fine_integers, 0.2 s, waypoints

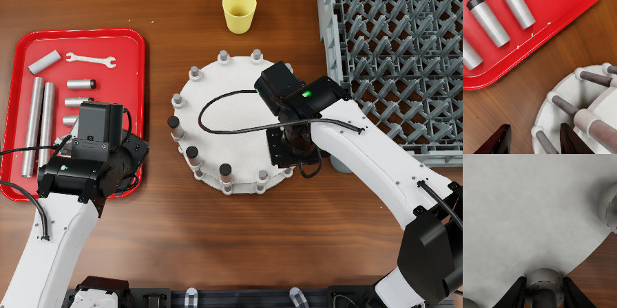R 269 -86 121, 0 -3 -100, 11 -99 3, 26. L 269 213 151, 42 -7 -90, 76 -51 40, 35. Camera 27 36 915, 30 -1 -95, -1 -100 0
26873,-8576,12103,31042,1763,-36,2646,26937,21342,15059,24663,13743,5002,3540

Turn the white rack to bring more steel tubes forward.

29061,-9170,12715,30612,7070,35,1375,25416,20730,15972,25473,11983,7135,3652
